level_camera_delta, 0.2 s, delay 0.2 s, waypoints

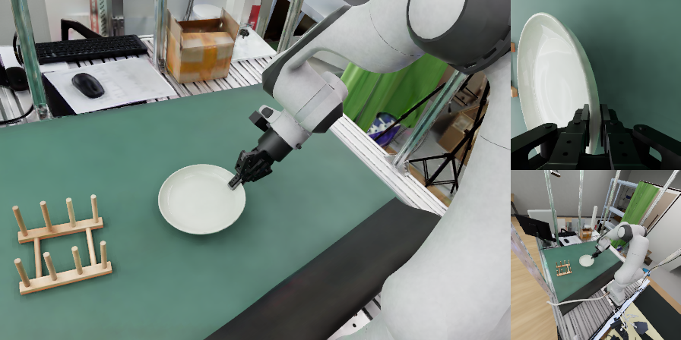R 109 646 599, -53 76 -37, 64 65 40, 9. Camera 718, 17 69 70, 97 -23 0

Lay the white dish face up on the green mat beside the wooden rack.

R486512514500496505491
